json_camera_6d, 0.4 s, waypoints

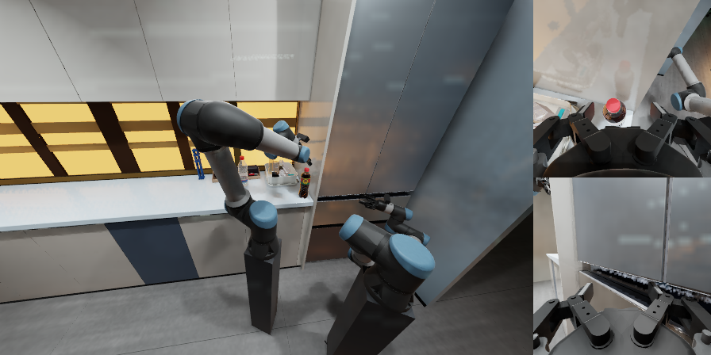R 685 152 1152, -86 -33 40, 51 -41 75, 85. L 241 -97 959, 61 56 56, 35 45 -82, 85. Camera 666, 0 -87 -49
{"right": {"position": [0.685, 0.152, 1.152], "rotation": [0.083, -0.850, -0.519, 0.511, -0.411, 0.755], "gripper": 0.085}, "left": {"position": [0.241, -0.097, 0.959], "rotation": [0.713, -0.697, -0.077, 0.350, 0.450, -0.822], "gripper": 0.085}}

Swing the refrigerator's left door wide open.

{"right": {"position": [0.686, 0.148, 1.151], "rotation": [0.081, -0.848, -0.524, 0.511, -0.416, 0.752], "gripper": 0.085}, "left": {"position": [0.241, -0.097, 0.959], "rotation": [0.716, -0.694, -0.075, 0.353, 0.452, -0.820], "gripper": 0.085}}
